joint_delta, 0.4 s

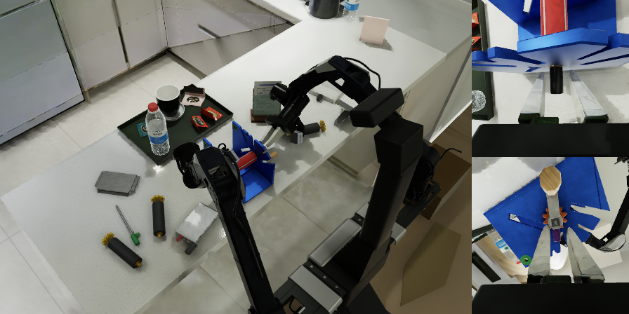R joints 8 148 -101 35 70 124, 417 -96 87, -11 94 -32, -89 5 46, 23. L joints -19 132 -78 6 -34 75, 422 97 77, 18 -66 -73, -95 7 -30, 33. Camera -235 649 1148, 48 -45 -75, -69 -73 0

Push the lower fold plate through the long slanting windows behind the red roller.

R450507377703516397501 L531454500559490527501
